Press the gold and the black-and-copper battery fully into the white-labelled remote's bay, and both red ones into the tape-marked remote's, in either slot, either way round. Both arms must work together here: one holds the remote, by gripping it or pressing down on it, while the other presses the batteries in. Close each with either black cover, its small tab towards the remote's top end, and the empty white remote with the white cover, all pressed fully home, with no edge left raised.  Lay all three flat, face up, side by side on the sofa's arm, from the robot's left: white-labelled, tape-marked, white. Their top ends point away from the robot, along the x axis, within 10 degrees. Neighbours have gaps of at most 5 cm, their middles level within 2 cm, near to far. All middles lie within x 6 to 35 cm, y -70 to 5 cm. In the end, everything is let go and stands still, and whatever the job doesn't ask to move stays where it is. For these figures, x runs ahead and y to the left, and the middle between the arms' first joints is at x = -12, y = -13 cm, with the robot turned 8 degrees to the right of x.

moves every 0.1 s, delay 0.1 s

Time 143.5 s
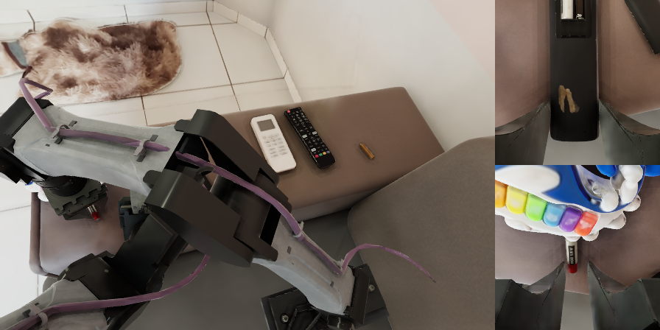C562 R450645293493599514582498557022 L480644290495568574600500507046

R498502500501500503500 L501502499
R500501500 L501502499
R500502500 L501502499
L501502499
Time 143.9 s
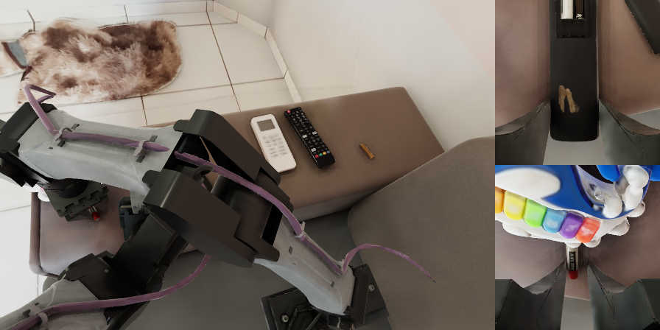C562 R450646293492599514582499558021 L480644290495568574600500507046

L501502499
L501502499
L501502499
L501502499
L501502499
L501502499
L501502499
R500501500501501501478 L501502499
R500500500501501501478 L501502499
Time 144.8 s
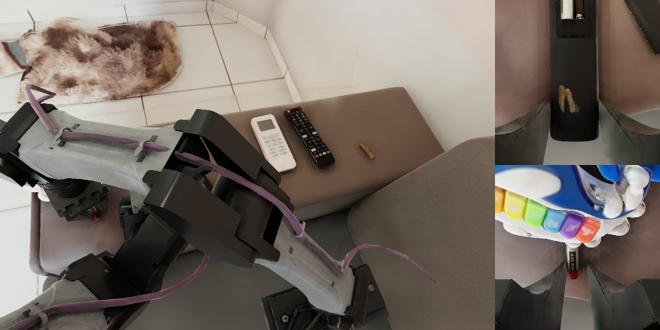C562 R450646293491599514582499558015 L480644290495568574600500507046

R501500498500501501491 L501502499
R501499498500501501491 L501502499
R501494498500501501491 L501502499
R501488498 L501502499
R501473499 L501502499
R501459500 L501502499
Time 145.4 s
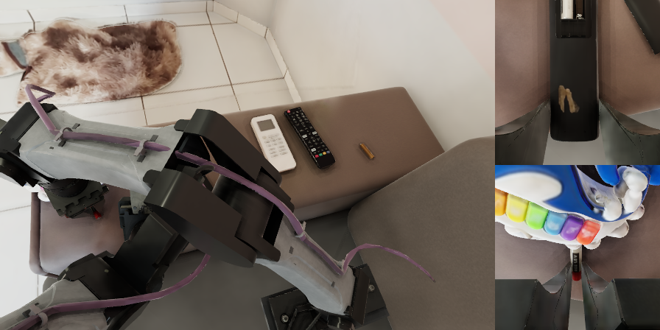C562 R450646293492599514581498558009 L480644290495568574600500507046

R500447516501508507491 L501502499
R500442531502514512491 L501502499
R520442548500524512491 L501502499
R534442557498531513491 L501502499
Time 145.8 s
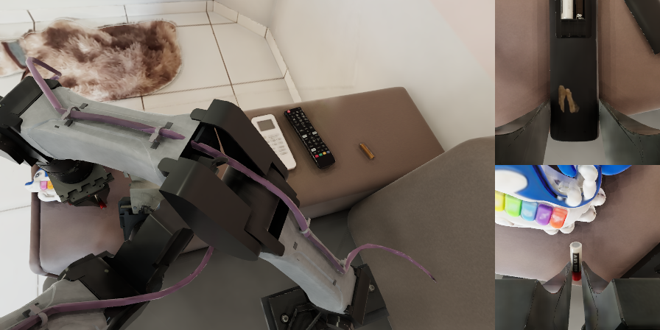C562 R454638299494599514586497551009 L480644290495568574600500507046

R551462543493533507491 L501502499
R564486523487532500491 L501502499
R554508500485524496491 L501502499
R538516486486517496491 L501502499
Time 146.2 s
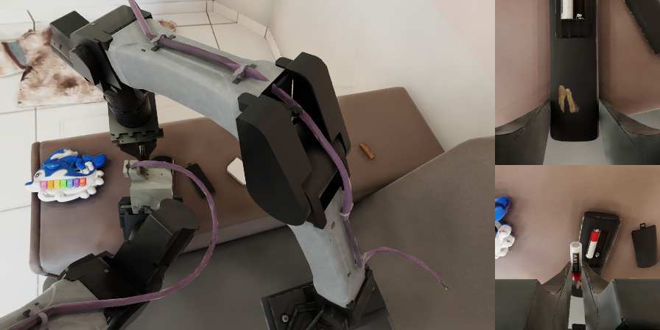C562 R474632316498599511598500519009 L480644290495568574600500507046

R516507483491509500491 L501502499
R503497487496505503491 L501502499
R495489493499503505491 L501502499
R494487495500503505491 L501502499
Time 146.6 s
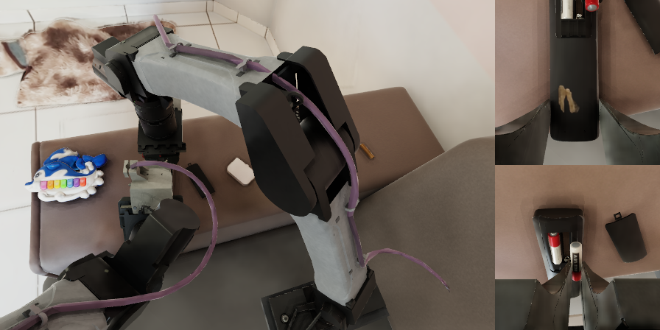C562 R482639313506600500599495510009 L480644290495568574600500507046

R494486496500502506491 L501502499
R494486496501502506491 L501502499
R494486496501502505491 L501502499
R494485496501502505491 L501502499
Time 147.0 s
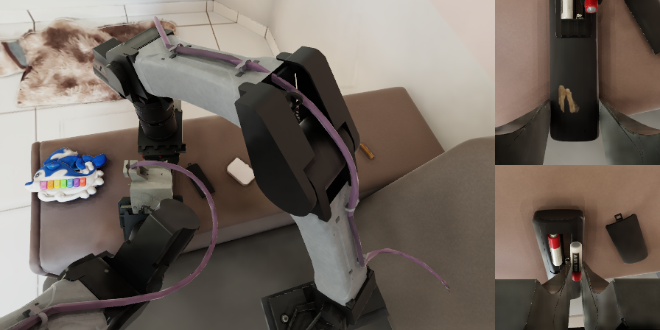C562 R482639312505600500599495509009 L480644290495568574600500507046

R495485497501502505491 L501502499
R497490498500501503491 L501502499
R498497498 L501502499
R499502499 L501502499
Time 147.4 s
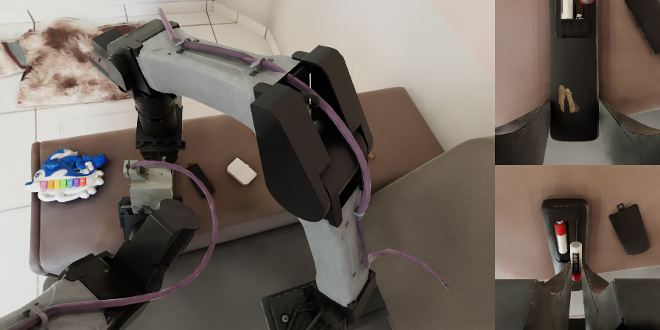C562 R481635312501600501600499507009 L480644290495568574600500507046

L501502499
R501502500 L501502499
L501502499
L501502499
L501502499
L501502499
L501502499
L501502499
L501502499
L501502499
L501502499
L501502499
L501502499
L501502499
L501502499
R499504500497500500491 L501502499
R498507500495500500491 L501502499
R497509499492500499491 L501502499
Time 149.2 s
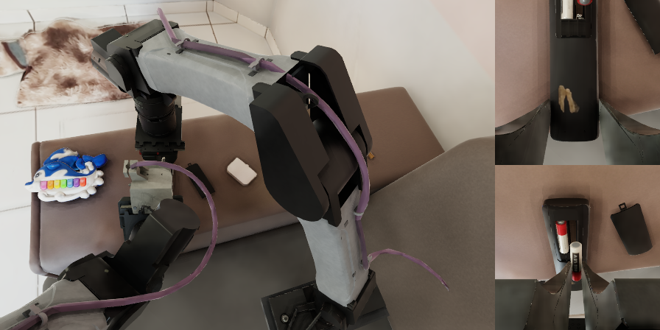C562 R480635312501600500600499507009 L480644290495568574600500507046

R497509499490500500491 L501502499
R497507501492500501491 L501502499
R498505501495499501491 L501502499
R498504500 L501502499
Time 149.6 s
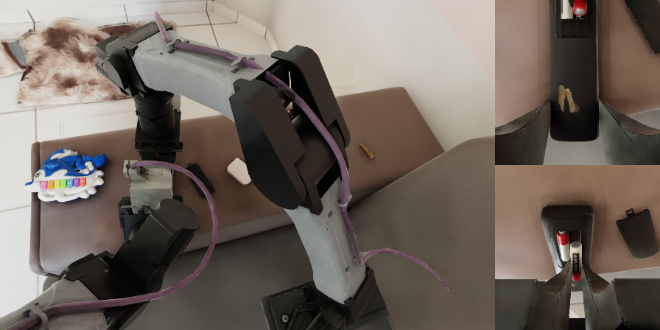C562 R480639312502600491600498506009 L480644290495568574600500507046

R498505500 L501502499
R499505500 L501502499
R500505500 L501502499
R500505500 L501502499
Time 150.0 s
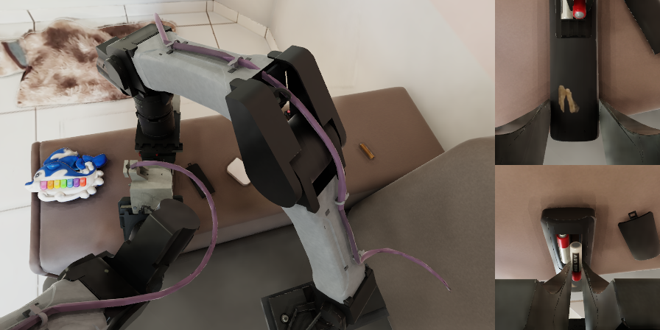C562 R480640311502599489600498507009 L480644290495568574600500507046

R500504500 L501502499
R500504500 L501502499
R500504500 L501502499
R500504500 L501502499
R501504500 L501502499
R501503499 L501502499
R502502499 L501502499
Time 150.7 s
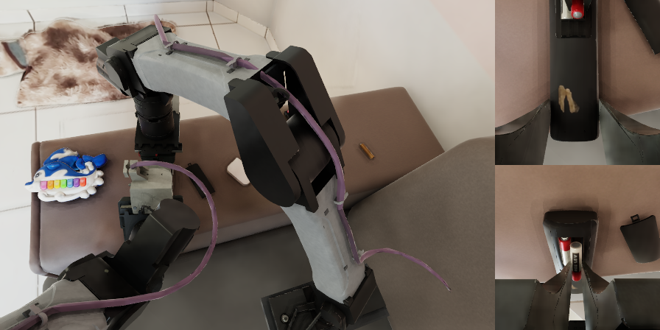C562 R479640311502599489600499507009 L480644290495568574600500507046

R502502499 L501502499
R502501499 L501502499
L501502499
L501502499
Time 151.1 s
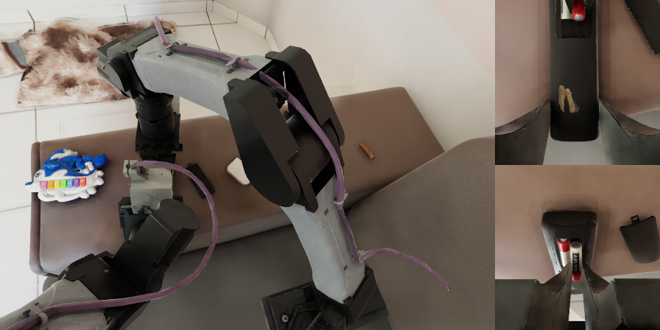C562 R480641311502599489600499508009 L480644290495568574600500507046

L501502499
L501502499
R500500501 L501502499
R499499502 L501502499
R499499505 L501502499
R499499507 L501502499
R498499509 L501502499
R497497509 L501502499
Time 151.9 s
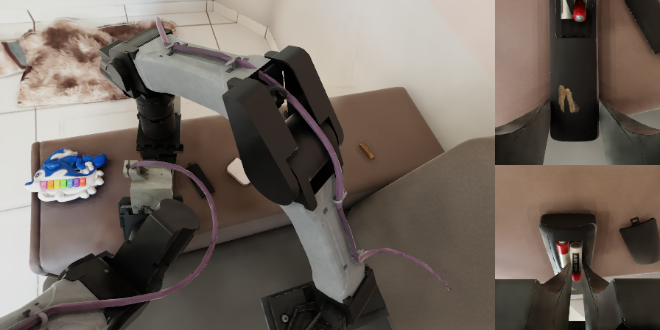C562 R480641311502599488600499507009 L480644290495568574600500507046

R497497507 L501502499
R497497506 L501502499
R497497505 L501502499
R497497505 L501502499
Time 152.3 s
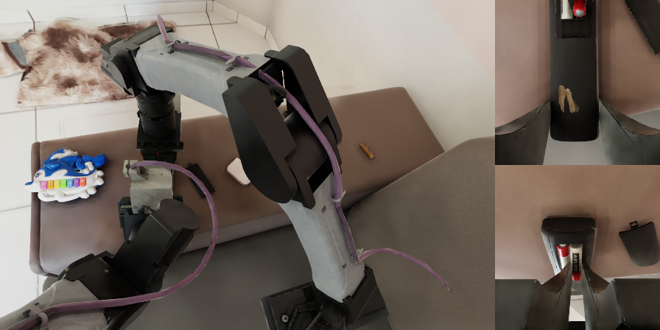C562 R480641312501599487600500507009 L480644290495568574600500507046

R498497505 L501502499
R498497504 L501502499
R498498503 L501502499
R499499502 L501502499
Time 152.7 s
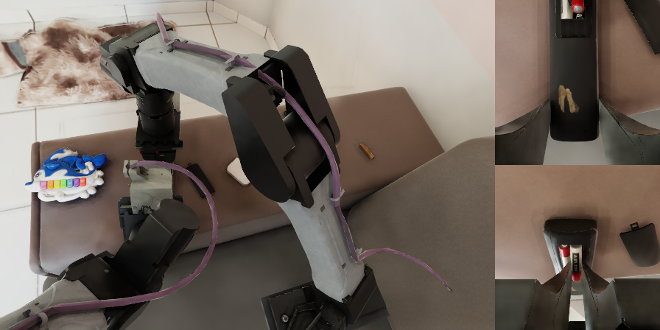C562 R479641313501599488600500507009 L480644290495567574600500507046

L501502499
L502502499
L502502499
L502502499
R500500500501500500514 L502502499
L502502499
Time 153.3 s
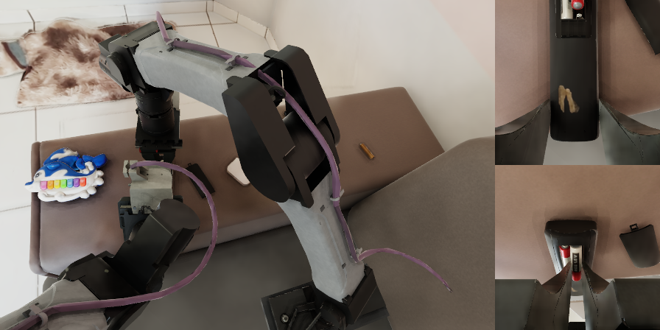C562 R479641314501599489600500507010 L480644290495567574600500507046

L502502499
R501499499500500500490 L501502499
R501499499500500500490 L501502499
R501499499500500500494 L502502499
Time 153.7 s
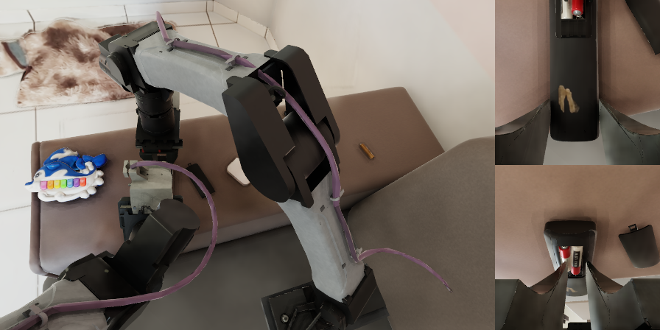C562 R479641314501599489600499508015 L480644290495567574600500507046

L502502499
L502502499
L502502499
R501499498 L502502499
R500499497 L502501499
R499496496 L501502499
R499493496 L502502499
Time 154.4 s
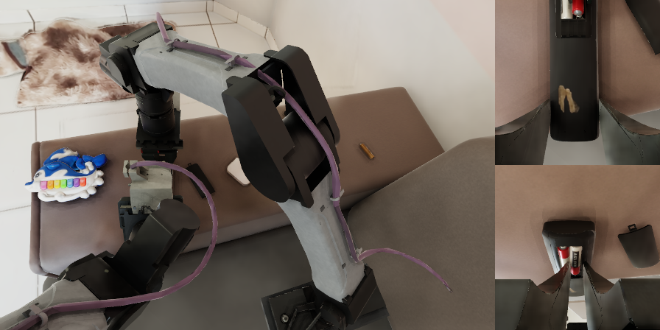C562 R479641314502599489600499508012 L480644290495567574600500507046

R498490495504500501500 L502502499
R498487494509500502500 L502502499
R498486493511500502500 L501502499
R498485493510500502500 L502502499
R497488497507500501500 L502502499
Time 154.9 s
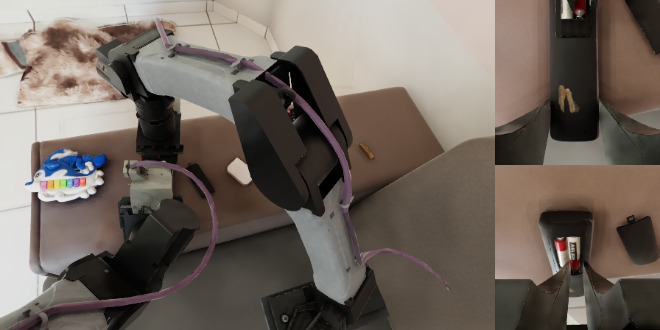C562 R480640311502600495600499508012 L480644290495567574600500507046

R497491500505501501500 L501502499
R497492501504501502500 L502502499
R496492500503500502500 L502502499
R495491500503500502500 L502502499
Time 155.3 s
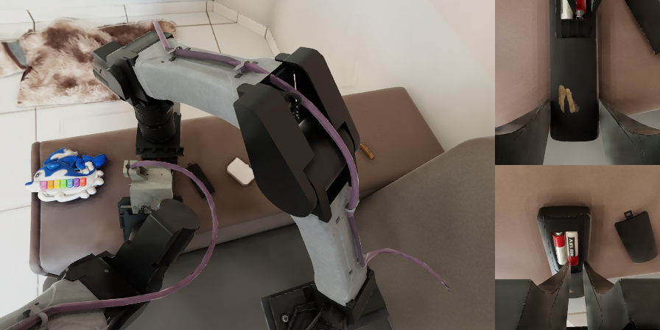C562 R480640311503600498600498508012 L480644290495567574600500507046

R495492500502500502500 L502502499
R496494500 L501502499
R498497501 L501502499
R498498501 L502502499
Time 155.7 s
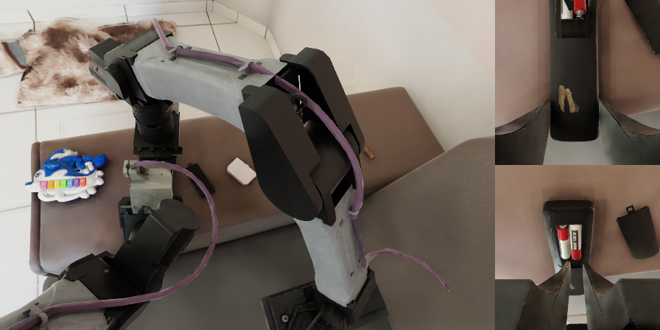C562 R480638311502600500600499507012 L480644290495567574600500507046

R499498501 L501502499
R499499501 L502502499
R499499501 L502502499
R499499501 L501502499
R499499501 L501502499
R499499501 L502501499
L502502499
L502502499
L502502499
L501502499
L502502499
L502502499
L502502499
L501502499
L501502499
R500501502500500500494 L502502499
R501502504500501500494 L502502499
R502506505 L502502499
R502511504 L501502499
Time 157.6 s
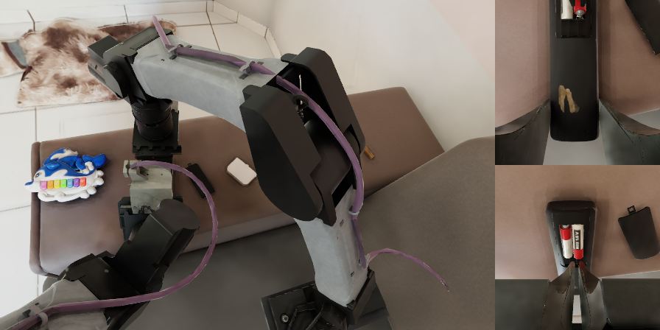C562 R479637311500600500600500507003 L480644290495567574600500507046

R506517501499500497500 L501502499
R511524498497500494500 L502502499
R519535494495500490500 L502502499
R526546491494500486500 L501502499
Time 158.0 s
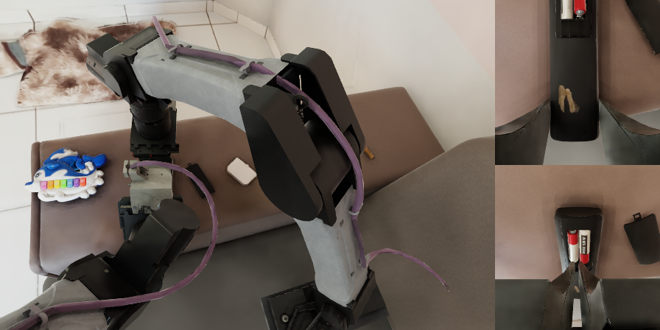C562 R477638313498600503600502507003 L480644290495567574600500507046

R531553487492500483500 L502502499
R534555486491500482500 L502502499
R533552486492500483500 L502502499
R534553485491500482500 L502502499
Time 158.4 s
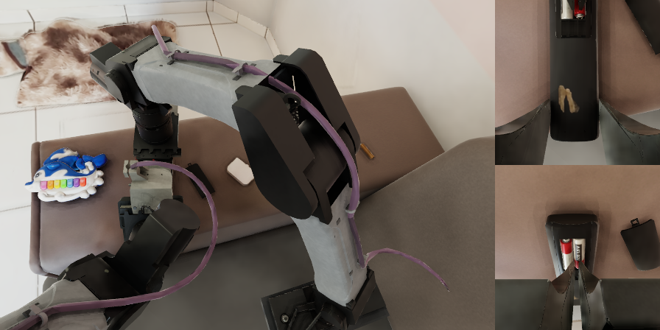C562 R479641312501600502600499507003 L480644290495567574600500507046

R532550487492500483500 L502501499
R530547488493500484500 L502502499
R521530492494500489500 L502502499
R512514496496500494500 L502502499
R507498498497500497500 L502502499
R502482500499500501500 L502502499
R500480501 L502502499
R500482501 L502502499
